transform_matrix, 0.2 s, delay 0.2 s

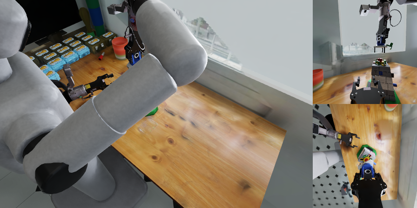R 408 12 325, -1 16 -99, 100 -6 -2, 42. L 345 142 157, 93 -35 9, -35 -94 0, 51. Camera 49 -447 735, 45 43 -78, 69 -73 0
right matrix: 0.061 0.998 -0.014 0.408 0.985 -0.058 0.165 0.012 0.163 -0.024 -0.986 0.325; gripper: 0.042
left matrix: -0.082 -0.349 0.933 0.345 0.032 -0.937 -0.348 0.142 0.996 0.002 0.088 0.157; gripper: 0.051

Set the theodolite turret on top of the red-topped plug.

right matrix: 0.068 0.998 -0.002 0.407 0.990 -0.067 0.127 0.017 0.127 -0.011 -0.992 0.307; gripper: 0.000
left matrix: -0.083 -0.349 0.933 0.345 0.032 -0.937 -0.348 0.142 0.996 0.001 0.089 0.157; gripper: 0.052
